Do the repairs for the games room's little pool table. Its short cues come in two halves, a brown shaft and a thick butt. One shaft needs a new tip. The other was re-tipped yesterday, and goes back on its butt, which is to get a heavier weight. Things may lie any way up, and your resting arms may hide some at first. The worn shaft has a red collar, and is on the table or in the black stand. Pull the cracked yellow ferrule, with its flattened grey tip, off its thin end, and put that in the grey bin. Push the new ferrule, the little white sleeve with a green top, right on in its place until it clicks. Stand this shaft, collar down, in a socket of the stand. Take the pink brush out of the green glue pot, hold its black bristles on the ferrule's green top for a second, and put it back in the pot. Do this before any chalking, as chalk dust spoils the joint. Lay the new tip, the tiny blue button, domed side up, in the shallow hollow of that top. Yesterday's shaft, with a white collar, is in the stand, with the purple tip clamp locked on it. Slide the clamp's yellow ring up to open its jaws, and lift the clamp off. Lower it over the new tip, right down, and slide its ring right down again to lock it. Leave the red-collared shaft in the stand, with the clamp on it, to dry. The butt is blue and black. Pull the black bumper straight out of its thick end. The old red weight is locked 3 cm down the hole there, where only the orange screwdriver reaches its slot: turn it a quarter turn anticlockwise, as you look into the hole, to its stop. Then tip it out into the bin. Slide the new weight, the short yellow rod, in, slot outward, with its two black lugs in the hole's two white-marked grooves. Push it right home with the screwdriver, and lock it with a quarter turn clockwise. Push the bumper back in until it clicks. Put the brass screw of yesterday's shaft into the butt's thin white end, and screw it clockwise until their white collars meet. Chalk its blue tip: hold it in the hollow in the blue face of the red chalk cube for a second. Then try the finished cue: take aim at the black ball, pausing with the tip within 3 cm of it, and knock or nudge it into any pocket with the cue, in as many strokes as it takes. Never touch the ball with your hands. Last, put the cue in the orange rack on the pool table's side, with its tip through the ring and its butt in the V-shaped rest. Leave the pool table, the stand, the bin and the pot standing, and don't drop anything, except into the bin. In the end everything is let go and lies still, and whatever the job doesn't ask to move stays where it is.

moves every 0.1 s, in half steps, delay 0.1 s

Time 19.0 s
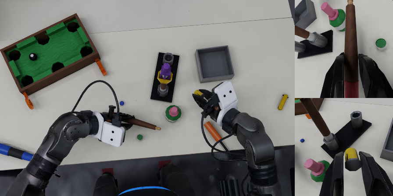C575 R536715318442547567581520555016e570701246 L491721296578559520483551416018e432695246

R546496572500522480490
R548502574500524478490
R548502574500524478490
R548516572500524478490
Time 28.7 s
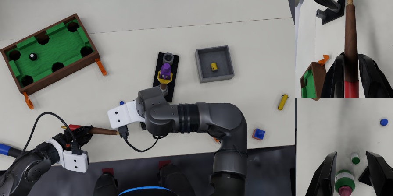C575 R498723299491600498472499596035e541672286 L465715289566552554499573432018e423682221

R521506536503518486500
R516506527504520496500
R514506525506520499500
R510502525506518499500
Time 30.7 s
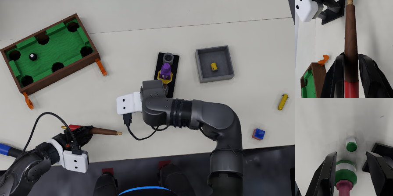C575 R504729305500600499490501599035e539674286 L465715289566552554499573432018e423682221

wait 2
R498512500
R498524500
R498532500502502500500
R498534498
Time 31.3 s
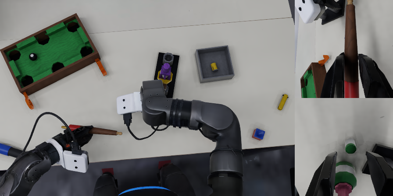C575 R504732305500600499490501600035e538675286 L465715289566552554499573432018e423682221

R498534498
R496534500
R498524500500500500465
R498514498500500500465
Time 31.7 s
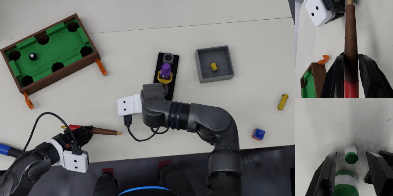C575 R504737305500600500491500600021e538678285 L465715289566552554499573432018e423682221

R500506496500500500479
R498506496498498500485
R499506494498498500485
R501506494498498500485
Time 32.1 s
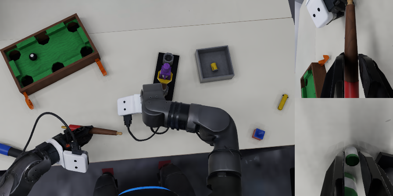C575 R504737305499600500492500600015e538678285 L465715289566552554499573432018e424683221

R501488494 L527506512501496488490
R501472494 L554512523502490474490
R500470496 L554516521502490474490
R502462496 L559520517500490472490
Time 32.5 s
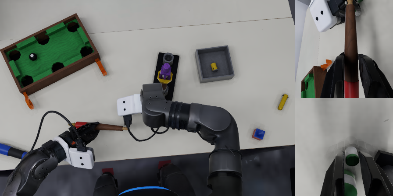C575 R504734305500600501490499600015e539677285 L472716292569543558510574433018e426689222

R504454496500502502490 L566516522503488466490
R516442495509506517490 L574512528504486458490
R523438492516506529490 L568514526501486460490
R523432492519506538490 L564510524501486460490
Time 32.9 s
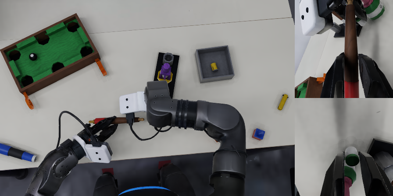C575 R508726305493600505495495600015e545674285 L483717297572524566533571438018e433700224

R515430493521502540490 L562502523503486460490
R512428501522502542490 L541502514502492474490
R514428505520502544490 L524502502501500488490
R509426511518500546490 L510502495
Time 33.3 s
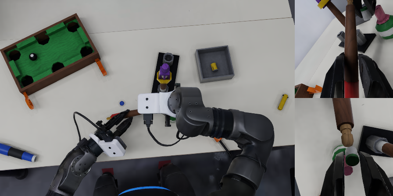C575 R513716305471594516501483599015e560675279 L490718301569511571549564442018e440706226

R505424514516498546490 L512498497
R500426518512498547490e550498458 L512496497
R500426518508498547490e539498461 L510496497
R497436516496498546490 L508498497
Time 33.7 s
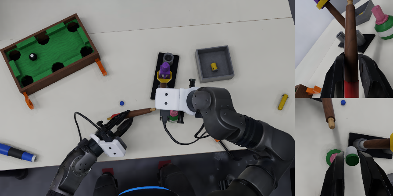C575 R515705307448583522507478597015e569676272 L490718300570511570549564441018e440706226

R491442513490498545490 L506496499
R490460503479500538490 L504498498
R489476493471502534490
R484494479465502529490
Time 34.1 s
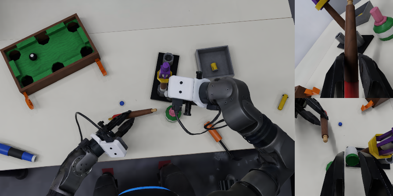C575 R513698309431571515511490599015e571678269 L491718300571511570549564441018e440706226

R484506471462504525490
R490506475473502516490
R494504477479502510490
R494506479485502509490
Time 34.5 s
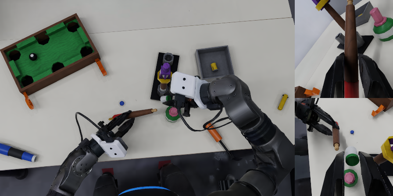C575 R512700305424565506514507599015e570681269 L491718300571510570549564441018e440706226

R492508479485502507490
R492506479487500507490
R494504481490500505490
R494504481489500507490
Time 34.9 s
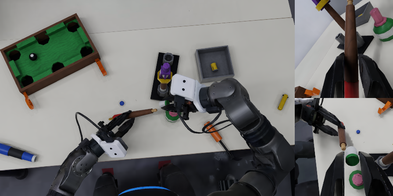C575 R511702302422563502515515598015e570683268 L491718300571510570549564441018e440706226

R494504481489500507490
R493502483492500505490
R495498488494500503490
R497496492
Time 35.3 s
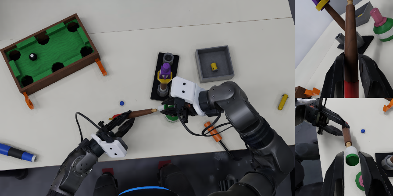C575 R510703300421562501516520597015e570684267 L491718300571510570549564441018e440706226

R499496494
R499496494
R499496494
R498498496
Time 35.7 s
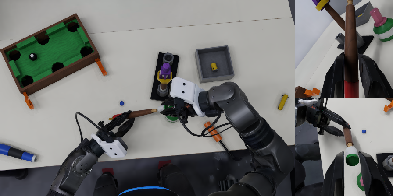C575 R510703300421561500516521597015e570684267 L491718300571510570549564441018e440706226

hold
hold
hold
R498506500500498504490
R498510502499498506490
